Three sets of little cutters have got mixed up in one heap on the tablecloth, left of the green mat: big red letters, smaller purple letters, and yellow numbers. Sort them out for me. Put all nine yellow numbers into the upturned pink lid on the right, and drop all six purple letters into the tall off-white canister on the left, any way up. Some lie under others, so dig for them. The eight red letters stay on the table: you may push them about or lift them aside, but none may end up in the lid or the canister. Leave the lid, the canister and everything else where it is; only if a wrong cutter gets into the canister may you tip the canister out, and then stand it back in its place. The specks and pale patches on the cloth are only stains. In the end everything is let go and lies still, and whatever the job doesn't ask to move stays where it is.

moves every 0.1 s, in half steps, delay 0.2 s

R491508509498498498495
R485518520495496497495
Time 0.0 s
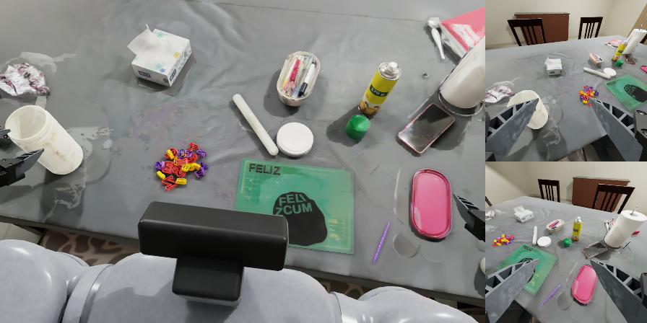C565 R601640303477557579596499528082e581612184 L403641325539559571588499452082e396599204

R460538544489488492495
R442552563484484488495
R418560575482478486495
R408564578482476484495
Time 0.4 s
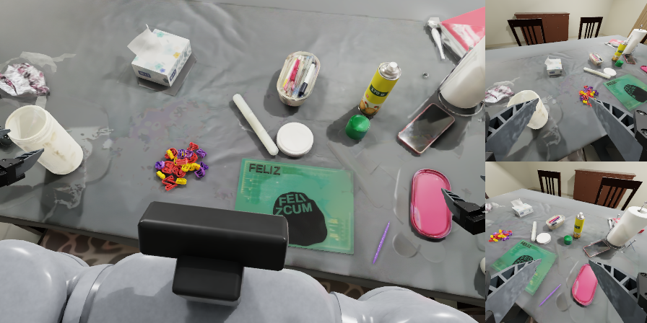C565 R595647311477564573594496533075e589611190 L403641325539559571588499452082e396599204

R395562572479474483495
R386560565480474485495
R379554556482474484495
R375552546479474483495
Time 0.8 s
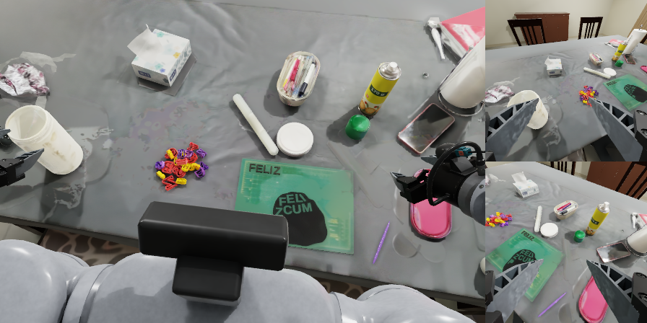C565 R577661325476576560589492546068e605607211 L403641325539559571588499452082e396599204

R369546533479472481495
R368542525479472481495
R365538516479472481495
R366538507479472479495
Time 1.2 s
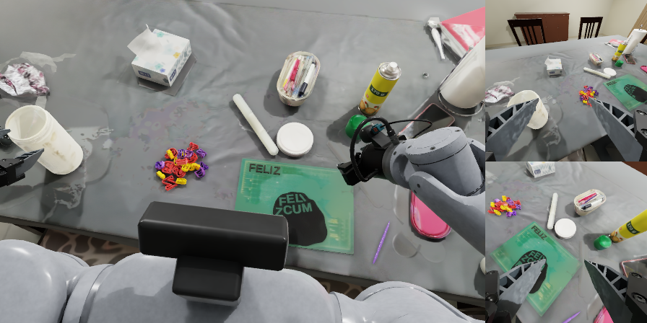C565 R552670333477587544580492559061e612596245 L403641325539559571588499452082e396599204

R361536502479472481495
R361534502481474481495
R361534502481474482495
R359534500479474483495
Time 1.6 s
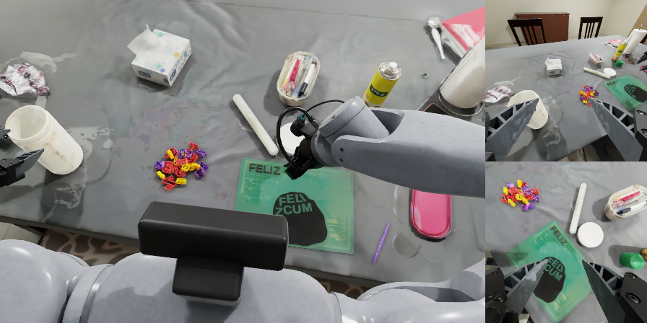C565 R526677334484595527570492571054e599585283 L403641325539559571588499452082e396599204

R361534502479474483495e331480615
R359534502481474482495e319480591
R376528506485478482495
R381528503486480486495
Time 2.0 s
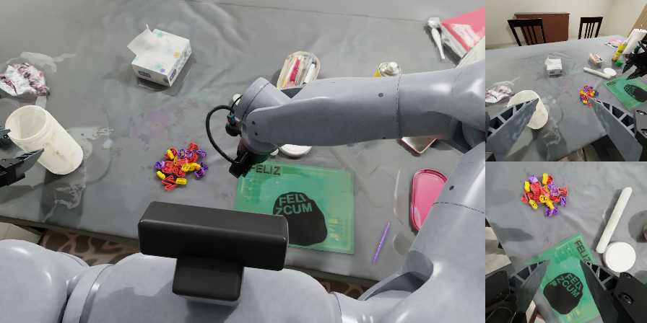C565 R499684335492599509556497582047e571583306 L403641325539559571588499452082e396599204

R413522498489486492495e382504519
R441514496493490495500e410486505
R479504505499494494500
R495500505
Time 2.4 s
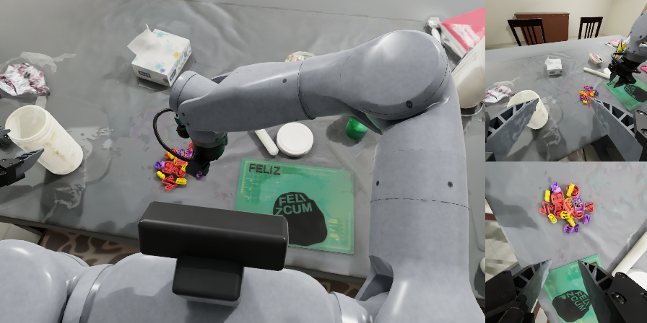C565 R481688334498600499548502588041e548584313 L403641325539559571588499452082e396599204

hold
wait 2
R491508505
R481516511
R464532515e443510498
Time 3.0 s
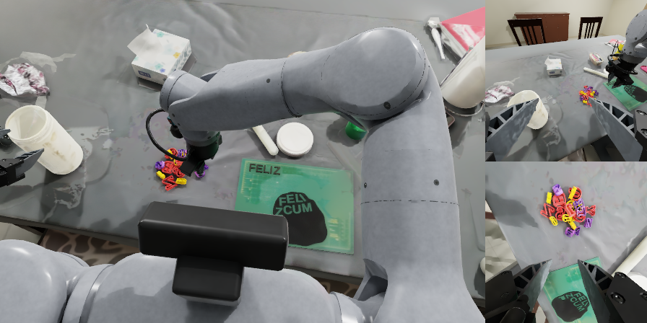C565 R480689336500600500547501588041e541584313 L403641325539559571588499452082e396599204

R451544523e422520495
R461534522
R469526511
R484514502
